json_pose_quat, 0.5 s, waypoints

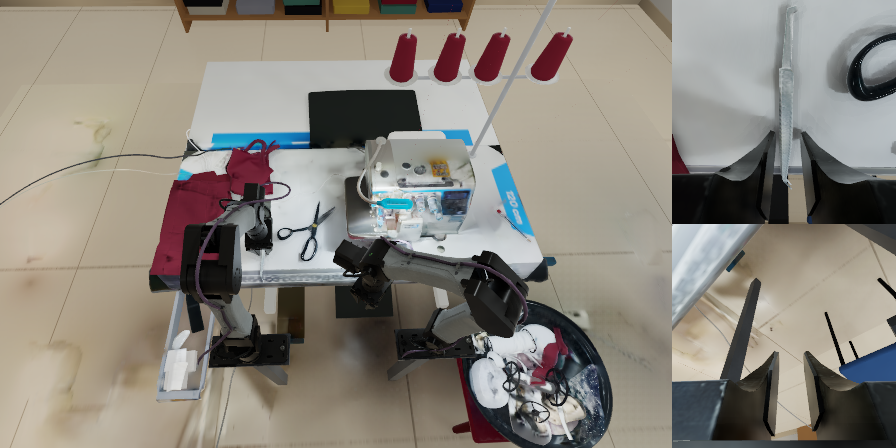R 109 -62 56, 8 -8 -99, -64 -77 1, 24. L 294 235 15, 21 0 -98, 0 -100 0, 23. Camera -179 42 971, 51 -3 -86, -4 -100 2
{"right": {"position": [0.109, -0.062, 0.056], "rotation": [0.023, 0.939, -0.341, 0.049], "gripper": 0.024}, "left": {"position": [0.294, 0.235, 0.015], "rotation": [0.002, 0.994, 0.001, 0.107], "gripper": 0.023}}

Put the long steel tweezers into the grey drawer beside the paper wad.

{"right": {"rotation": [0.023, 0.939, -0.341, 0.048]}, "left": {"position": [0.280, 0.238, 0.052], "rotation": [0.003, 0.997, -0.012, 0.081], "gripper": 0.000}}
